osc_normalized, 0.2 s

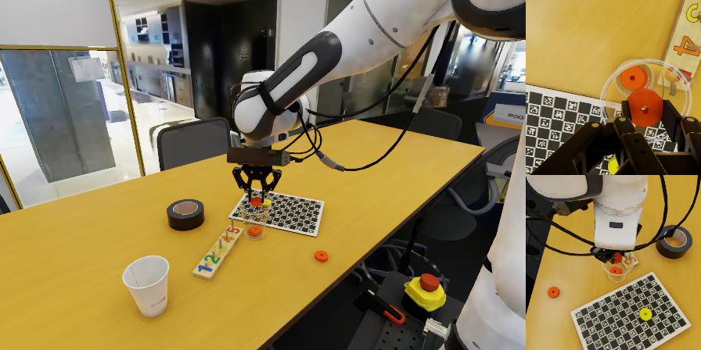R 560 -29 132, 0 1 -100, 81 59 0, 35. Camera 106 463 527, 60 -68 -43, -74 -67 2

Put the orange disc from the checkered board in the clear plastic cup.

[0.003, 0.003, 0.003, 0.000, 0.000, 0.000, 0.55]
